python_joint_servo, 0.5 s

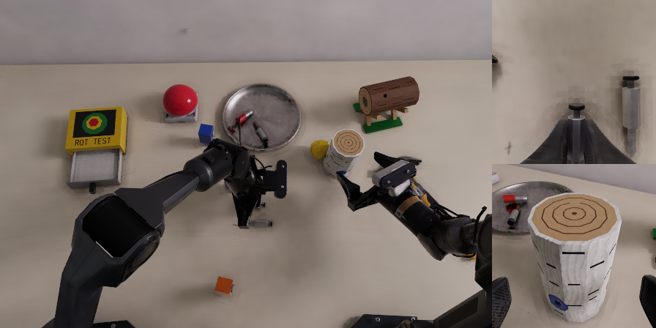R joints -23 105 -22 -48 -58 10, 357 -253 92, 81 44 -39, 48 -88 0, 94. L joints -41 127 -87 -19 50 69, 304 -22 23, -5 -25 -97, -99 13 2, 11. Camera 1 1 876, 43 0 -90, -2 -100 0
right.servo_j([-0.393, 1.829, -0.382, -0.838, -1.015, 0.172])
right.gripper.move(0.094)
left.servo_j([-0.715, 2.219, -1.510, -0.340, 0.873, 1.207])
left.gripper.move(0.011)

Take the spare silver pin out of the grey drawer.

right.gripper.move(0.095)
left.servo_j([-0.712, 2.230, -1.503, -0.354, 0.841, 1.231])
left.gripper.move(0.000)
